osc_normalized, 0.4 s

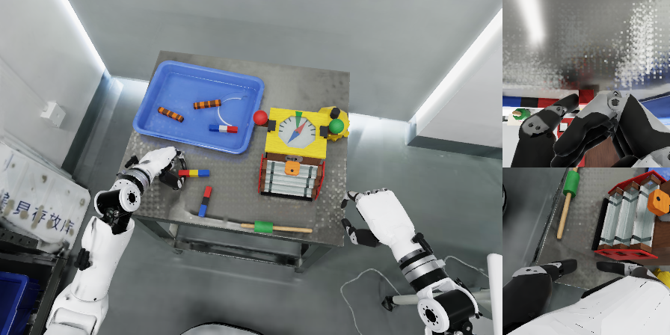R 446 -196 129, 21 56 -80, 85 30 43, 21, tips -5 115 210, -5 154 203, -15 117 145, -33 120 143, -51 125 142. L 509 194 12, 19 -78 -60, 97 24 -1, 13, tips 86 107 175, 86 152 179, 74 120 126, 90 120 117, 107 125 111. Camera 220 -48 799, 40 9 -91, 21 -98 0

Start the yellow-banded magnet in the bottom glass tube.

[0.000, 0.000, 0.000, 0.000, 0.000, 0.000, 0.48, 0.000, 0.000, 0.000, 0.000, 0.000, 0.000, 0.000, 0.000, 0.000, 0.000, 0.000, 0.000, 0.000, 0.000, 0.000, -0.051, -0.498, 0.123, 0.004, -0.017, -0.188, 1.00, 0.000, 0.000, 0.000, 0.000, 0.000, 0.000, 0.000, 0.000, 0.000, 0.000, 0.000, 0.000, 0.000, 0.000, 0.000]
